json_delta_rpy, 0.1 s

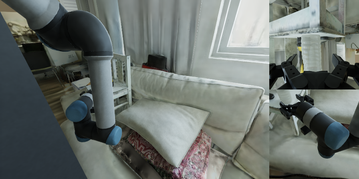R 385 361 351, 75 64 -17, -64 77 5, 76. Camera 47 -237 661, 69 57 -45, 60 -79 -8

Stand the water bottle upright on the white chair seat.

{"done": true}
